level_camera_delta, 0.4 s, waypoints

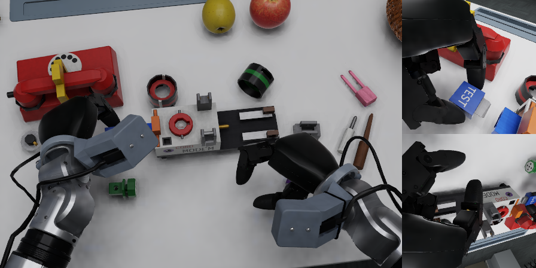R 73 698 167, -55 80 -22, -59 -19 79, 27, tips 4 66 127, 3 100 122, -41 42 60. L -132 728 258, 42 91 6, 13 1 -99, 31, tips 5 -64 119, 1 -109 126, -40 -49 61. Camera 776, 0 94 34, 100 0 0

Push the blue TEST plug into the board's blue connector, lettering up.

R500500500500500500505t500501500i500500500 L509503503501504500486
